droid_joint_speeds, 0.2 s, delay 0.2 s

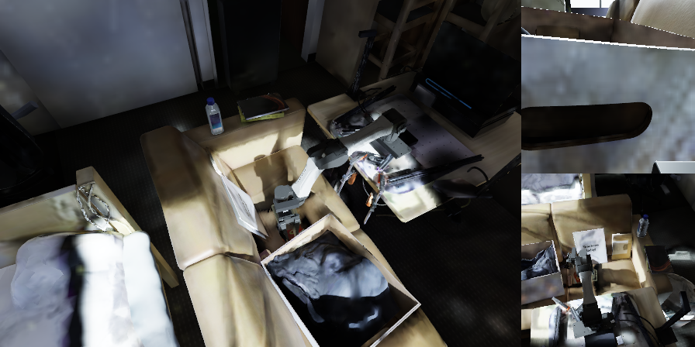R joints -4 193 122 69 -79 0, 530 133 -196, 25 97 -1, 97 -25 -3, 29. Camera 853 442 877, -29 -51 -81, -87 49 0

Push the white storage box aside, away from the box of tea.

[0.03, 0.02, 0.03, -0.01, 0.00, 0.00, 0.60]
